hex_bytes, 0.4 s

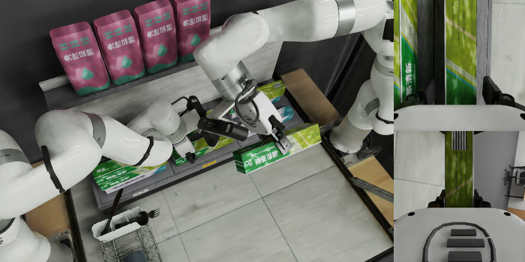R 198 668 360, 60 66 -46, 38 -74 -55, 39. L -22 967 502, 25 96 11, 43 0 -90, 67. Camera 1070, 1 86 51, 100 -1 0

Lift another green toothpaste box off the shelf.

72F89480C484703781B5880A8058147F87ED7F9B42
